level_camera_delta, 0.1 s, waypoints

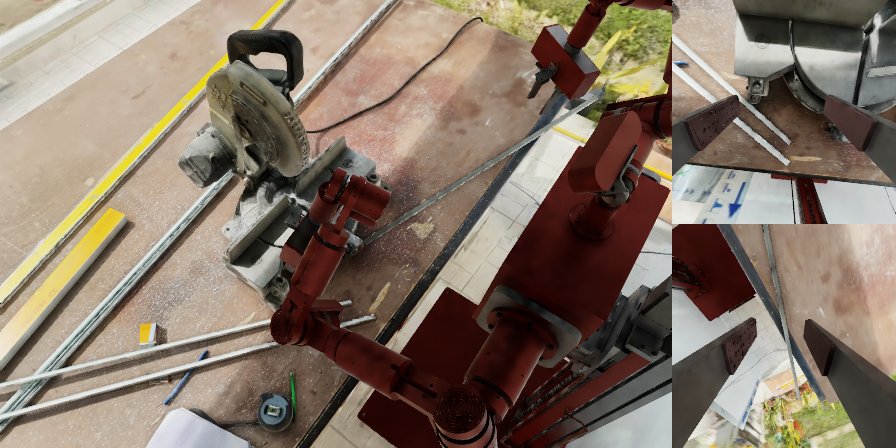R 505 937 962, -11 99 4, -38 -8 92, 48. L -71 967 555, -24 96 14, 51 0 86, 88. Camera 1139, 0 84 54, 100 0 0

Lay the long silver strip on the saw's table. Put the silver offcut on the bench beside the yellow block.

R488553498498490495499 L520507551503497507499
